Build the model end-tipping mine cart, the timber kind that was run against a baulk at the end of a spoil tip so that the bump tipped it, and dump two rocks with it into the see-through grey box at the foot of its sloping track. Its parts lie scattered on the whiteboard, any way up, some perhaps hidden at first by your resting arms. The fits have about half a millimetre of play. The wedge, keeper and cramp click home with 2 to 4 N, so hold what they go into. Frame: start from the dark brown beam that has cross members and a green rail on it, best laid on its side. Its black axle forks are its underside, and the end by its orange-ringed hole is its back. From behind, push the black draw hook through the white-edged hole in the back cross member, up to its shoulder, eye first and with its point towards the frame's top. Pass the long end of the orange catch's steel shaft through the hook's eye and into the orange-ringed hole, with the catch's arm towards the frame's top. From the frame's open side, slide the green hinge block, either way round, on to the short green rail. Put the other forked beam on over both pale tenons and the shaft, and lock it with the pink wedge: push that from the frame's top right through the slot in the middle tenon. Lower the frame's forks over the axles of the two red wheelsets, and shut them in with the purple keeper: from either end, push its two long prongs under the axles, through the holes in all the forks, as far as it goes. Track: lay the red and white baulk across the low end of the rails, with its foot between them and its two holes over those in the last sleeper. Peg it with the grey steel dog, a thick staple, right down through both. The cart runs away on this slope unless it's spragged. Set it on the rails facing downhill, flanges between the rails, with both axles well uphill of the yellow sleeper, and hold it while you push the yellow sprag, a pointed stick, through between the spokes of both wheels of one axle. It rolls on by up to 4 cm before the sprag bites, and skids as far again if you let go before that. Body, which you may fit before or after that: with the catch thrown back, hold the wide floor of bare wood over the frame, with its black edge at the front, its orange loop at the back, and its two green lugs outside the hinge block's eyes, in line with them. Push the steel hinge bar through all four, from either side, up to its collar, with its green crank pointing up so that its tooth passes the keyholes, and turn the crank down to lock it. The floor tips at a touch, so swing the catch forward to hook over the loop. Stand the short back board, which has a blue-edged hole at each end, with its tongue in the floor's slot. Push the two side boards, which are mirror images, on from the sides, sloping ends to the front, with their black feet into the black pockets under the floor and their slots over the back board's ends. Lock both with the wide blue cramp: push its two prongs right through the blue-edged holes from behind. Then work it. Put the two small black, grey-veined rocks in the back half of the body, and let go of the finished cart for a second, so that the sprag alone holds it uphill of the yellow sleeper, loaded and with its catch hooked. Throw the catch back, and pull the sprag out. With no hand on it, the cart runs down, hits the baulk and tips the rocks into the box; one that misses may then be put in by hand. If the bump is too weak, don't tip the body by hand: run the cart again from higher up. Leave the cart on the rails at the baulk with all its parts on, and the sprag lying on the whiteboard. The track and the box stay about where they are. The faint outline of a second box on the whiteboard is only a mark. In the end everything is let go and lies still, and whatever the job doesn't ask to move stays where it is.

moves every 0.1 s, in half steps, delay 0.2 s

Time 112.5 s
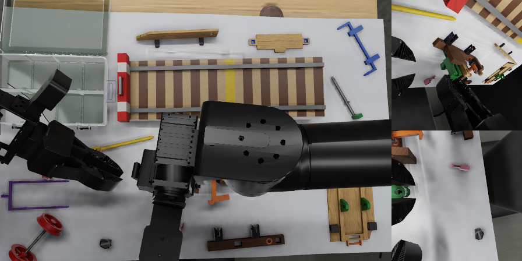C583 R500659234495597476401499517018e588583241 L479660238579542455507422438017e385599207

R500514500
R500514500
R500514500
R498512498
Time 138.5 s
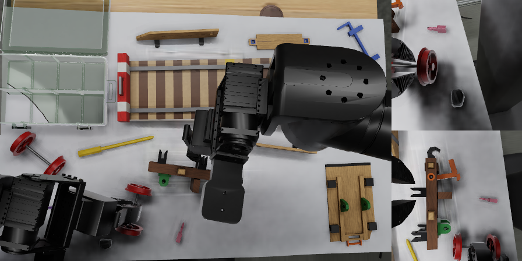C583 R519654248497597477401500516022e601576236 L486669223549586488416550521015e384603199

L494488503
L486476504
L483470506
L483472506
L478456513501498504500
L472440518501494508500
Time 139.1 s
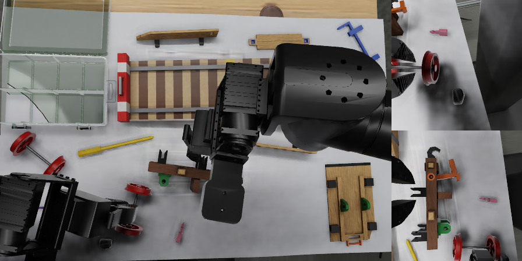C583 R519654248497597477401500516022e601576236 L484663224549586488417551521015e382600199

L461432538504484516500
L450432545503476522500
L446446550499470522500
L448462546497468519500
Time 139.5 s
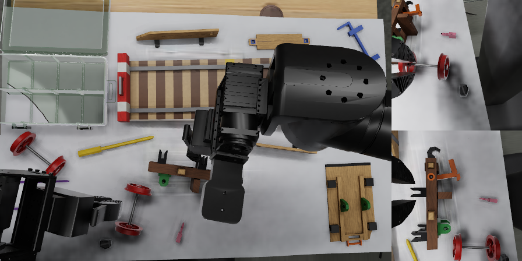C583 R519654248497597477401500516022e601576236 L476651229541591492410542511015e379593199

L467480527499480510500
L467486525497480508500
L455488528493470511500
L446492536492464513500
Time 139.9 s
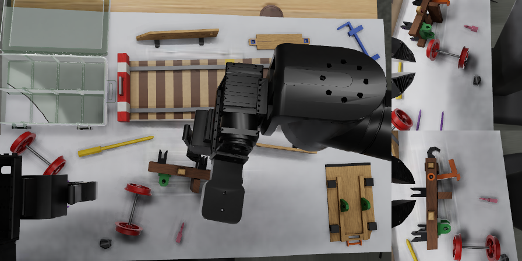C583 R519654248497597477401500516022e601576236 L468646236534594496406533494015e375587198

L448496531490466514500
L450500529487466512500
L450504531487464510500
L449510527487464508500
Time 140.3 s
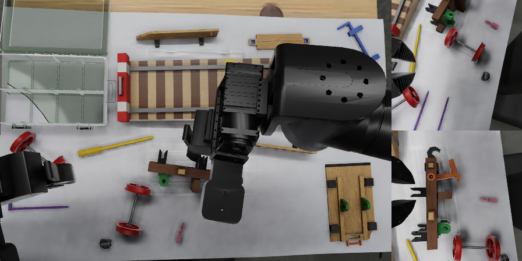C583 R519654248497597477401500516022e601576236 L458645242526596496408524468015e373583196

L449514525487464508500
L450520521485464508500
L454524518483464508500
L458530516483468508500
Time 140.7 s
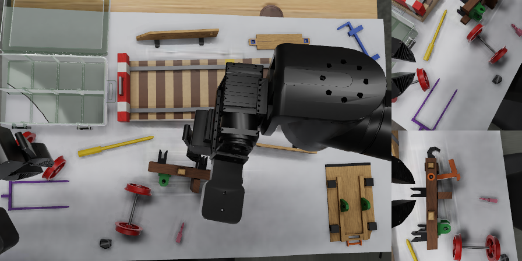C583 R519654248497597477401500516022e601576236 L447648248522597492421513441015e372580194

L465532511485472506500
L475530506486478504500
L484528500490486503500
L492526497494492503500
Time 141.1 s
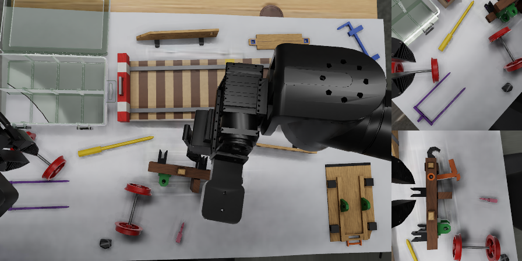C583 R519654248497597477401500516022e601576236 L441653251521597487431505427015e372581194

L495522497496496501500
L498518498496496501500
L496518499
L496518499498496500500
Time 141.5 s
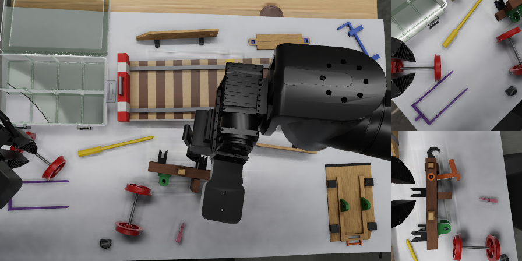C583 R519654248497597477401500516022e601576236 L440657250520597485435502424015e373583194

L496516499498494500500
L497514496
L500508498
L500504498
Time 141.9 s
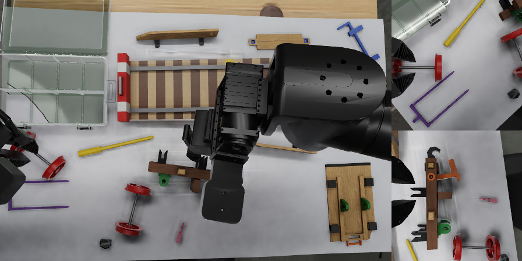C583 R519654248497597477401500516022e601576236 L440659250521597485436502423015e373584194

hold
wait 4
L500516498498500500500
L502526498
L505528495
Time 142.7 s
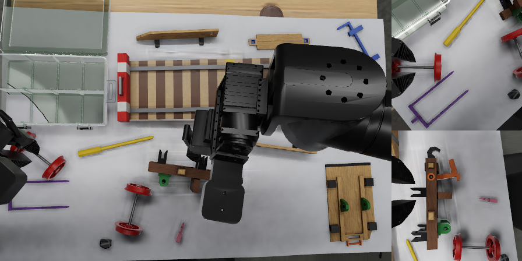C583 R519654248497597477401500516022e601576236 L440662250520597484437501423015e373585194

L504514497
L504512497
L504514499
L505516495
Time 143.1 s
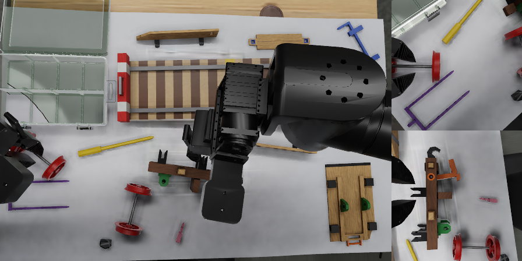C583 R519654248497597477401500516022e601576236 L440665250520597484437501423015e374586195

L505514495
L504514497
L504512499
L502508500
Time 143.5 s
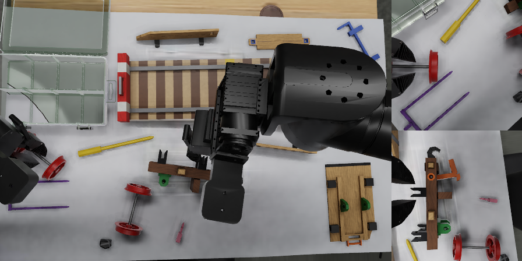C583 R519654248497597477401500516022e601576236 L441668249520597484437501423015e374587195

L502504500498500500485
L502502500498500500485
L502500500500500500491
hold
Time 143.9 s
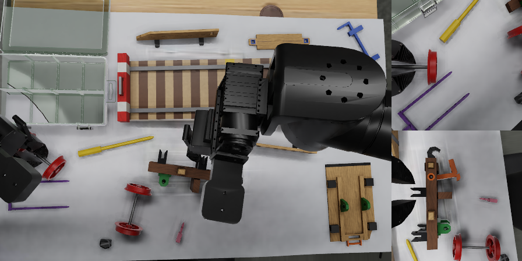C583 R519654248497597477401500516022e601576236 L441669249520596483437500423005e375588195

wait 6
L500484500
L500472500
L501452492505508495496
L502440484513514490496
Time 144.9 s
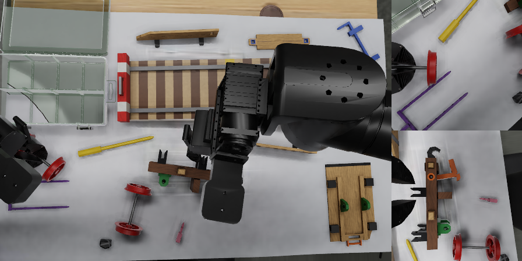C583 R519654248497597477401500516022e601576236 L441667249520596483437500422005e374586194

L503444475518522487496
L505456465520528487496
L509468462520530487496
L511472464520530487496
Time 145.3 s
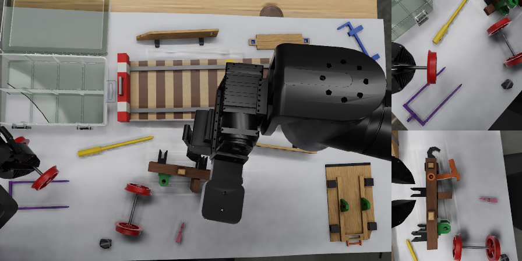C583 R519654248497597477401500516022e601576236 L442656244527596492427515433005e370575189

L511476464518530487496
L511478466517532490496
L515482466517534492496
L520484467517534490496
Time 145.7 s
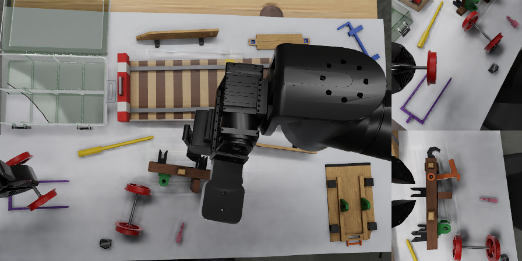C583 R519654248497597477401500516022e601576236 L445651237535594499416530455005e368565184

L522486469513534490496
L522490473511534492496
L529492478511536492496
L533492479509538493496
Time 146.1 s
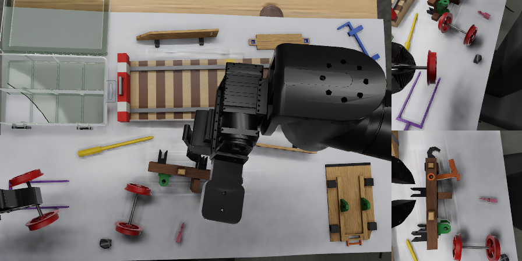C583 R519654248497597477401500516022e601576236 L449648231540591499410539480005e368563183

L538498485503538494496
L537506491499538496496
L542516498493536495496
L545522504487534496496
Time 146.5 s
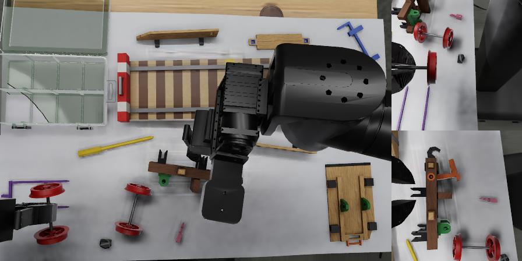C583 R519654248497597477401500516022e601576236 L456648226542590489410543507005e371574190

L542536510483526494496
L534542515483518496496
L524540513486512498496
L517528510490510499496
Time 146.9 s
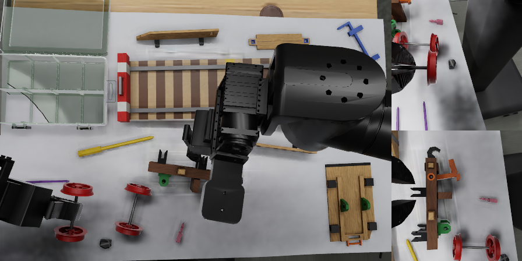C583 R519654248497597477401500516022e601576236 L464655226541586471414548520005e379592202

L509524507494504501496
L505522505
L503520504498502498496
L504518501
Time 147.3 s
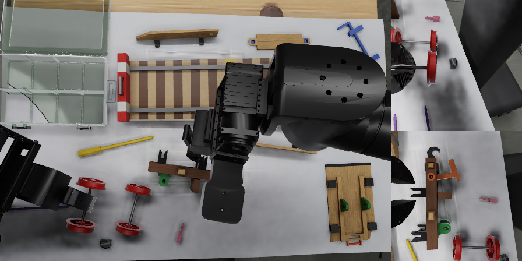C583 R519654248497597477401500516022e601576236 L467660228540585465415549521005e385599207

L503516504
L502514502
L504514501498500500496
L504512501
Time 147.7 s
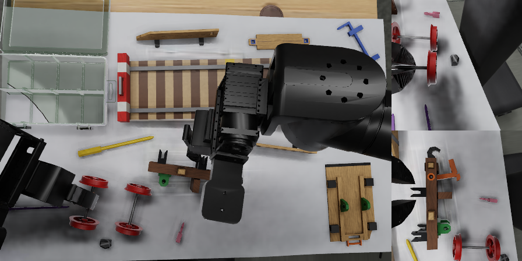C583 R519654248497597477401500516022e601576236 L467664228540584464416549522005e387601208

L500508502
hold
hold
hold
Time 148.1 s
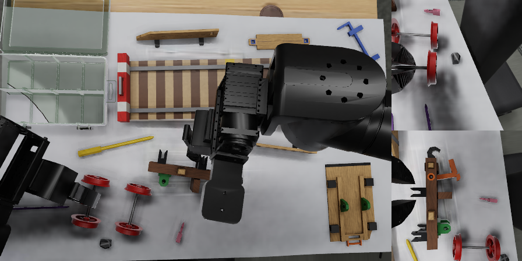C583 R519654248497597477401500516022e601576236 L467665228540584463416549521005e388602208

hold
L502506500
L504512499
L504514499498502498496
L504512501
L502510502
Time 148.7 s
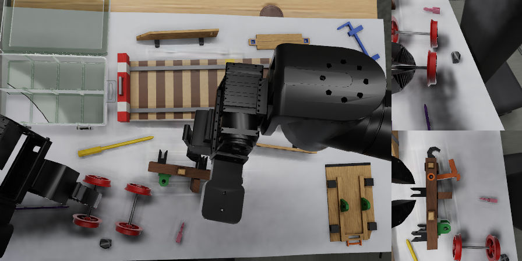C583 R519654248497597477401500516022e601576236 L468667228540583462416550522005e389603209

L500508500
L500504500
hold
hold
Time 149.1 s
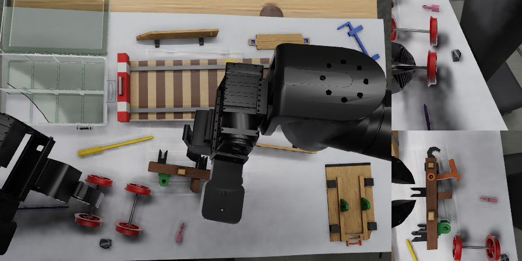C583 R519654248497597477401500516022e601576236 L468669228540583462416550522005e390604209

hold
R489490479510502497500 L500500500500500502514
R480482460519506491500 L500500500500500502511
R477492437507504495500 L497492505502500500509
R478508426494506501500 L493484507
R482518428490508501500 L489480510
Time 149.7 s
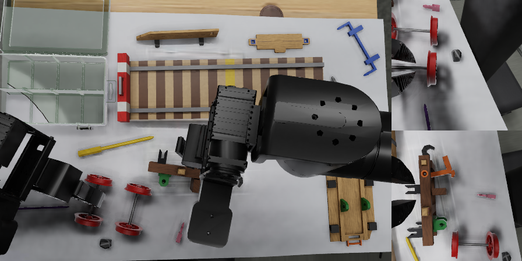C583 R516651242499599484402502520022e601576236 L468668228540583462416550521014e389603209

R484522426481506507500 L487478512
R486524427471506510500 L487476512
R494518456478506505500 L491484507
R496518468480506505500 L494494503
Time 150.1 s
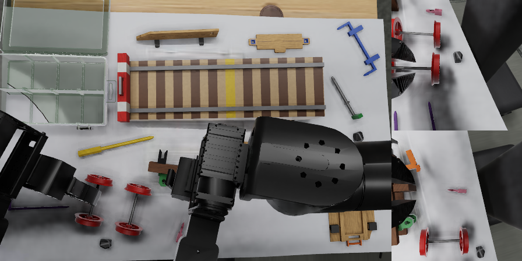C583 R512655227494596471403501524022e601580235 L466664230541583463416551521015e388602210

R493520467479506509500
R495522466479506507500
R500514482486504504500
R498514486492502501500 Le497488506
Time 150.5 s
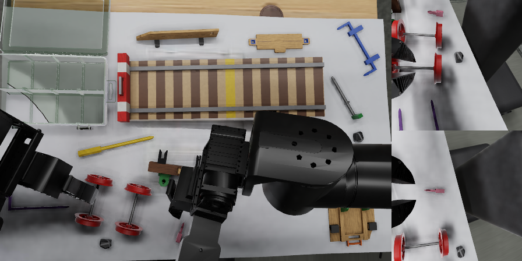C583 R511659220489590459404501528022e601584233 L466663231541583463416550521015e388600210

R498516486 Le497488506
R498516484496500501500
R500514486494500501500
R500512488
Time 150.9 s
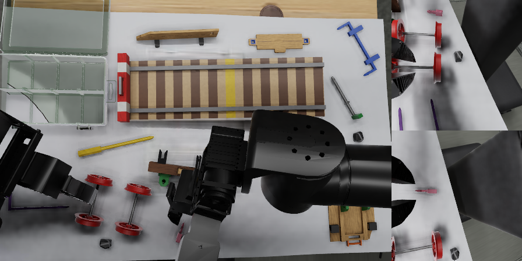C583 R511661218487588455404501528022e601586232 L466663231540584463416550522015e387599211

R498512488496502501500
R498514486e503516490
R500512488496500501500e501516490
R499506494
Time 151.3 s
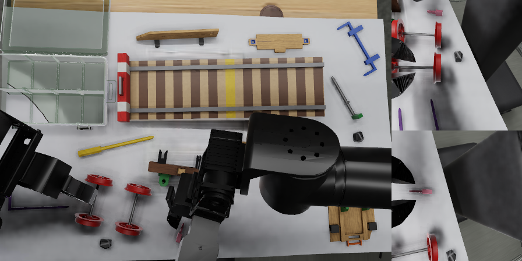C583 R510663216487588453404501529022e601588231 L466663231540584463416550522015e387599211

hold
hold
hold
hold
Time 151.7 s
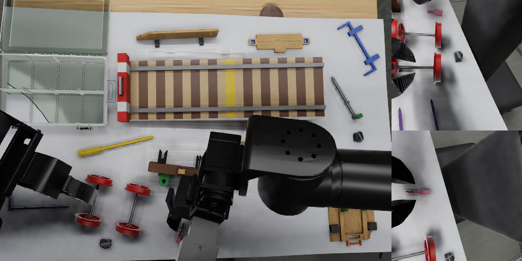C583 R510664215487587452404501529022e601590230 L466663231540584463416550522015e387599211

R496508484500504500500
R492514471500508500500
R493514463498506502500
R496508474
R498512484
R498514488
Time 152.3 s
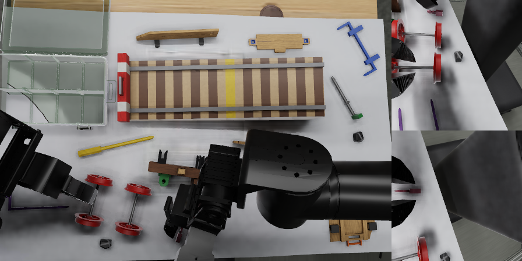C583 R509666210484587453405500533022e602592229 L466663231540584463416550522015e387599211

R498516486
R498514488
R498514488500502498500
R498514488
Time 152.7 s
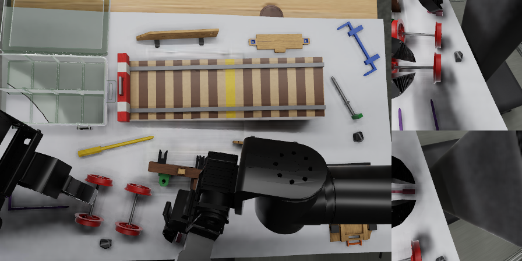C583 R508669208484587453405500532022e601593228 L466663231540584463416550522015e387599211

R499508490
R499506494
R499506496
R499504496500500500477
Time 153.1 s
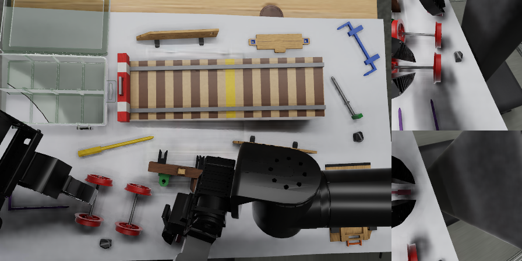C583 R508671207484587453406501533022e601594228 L466663231540584463416550522015e387599211

R500502498500500500477
R500502498500500500484
R502502498500500500493
R502502498500500500493
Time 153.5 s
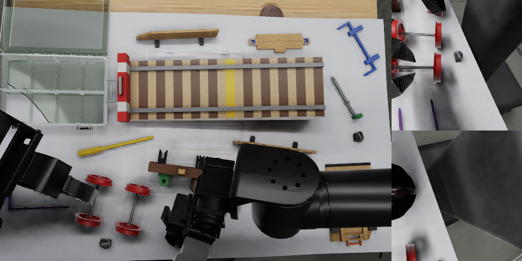C583 R507671207484587453406501533007e601594228 L466663231540584463416550522015e387598211

R502502498500500500493
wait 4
R500488498 L500474512497492505500
R500474498 L497450525493484507500
R498454518500494500493 L502450532491476509500
R494442543502490502493 L508462531488470514500
R491448564504486501493 L511474523489472512500
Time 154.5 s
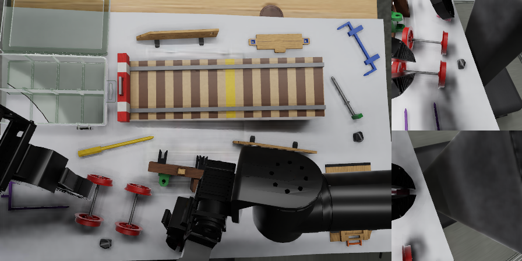C583 R508667206486586451405502532007e600593229 L466656235541583463412547509015e385595212

R490458572504484501493 L510480517491476509500
R491464578504486501493 L510484513491478509500
R493476580504488499493 L512484516489474510500
R497488581502488500493 L515484518487470510500
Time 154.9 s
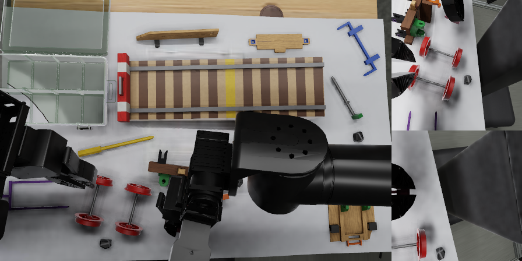C583 R507658218490586451402501521007e597589234 L469651239542584465409540488015e383592211

R497494551e482498513 L517486518487468510500
R497496525 L517486518489466510500
R495494505 L516486516489466508506
R496496503 L518486514489466506506
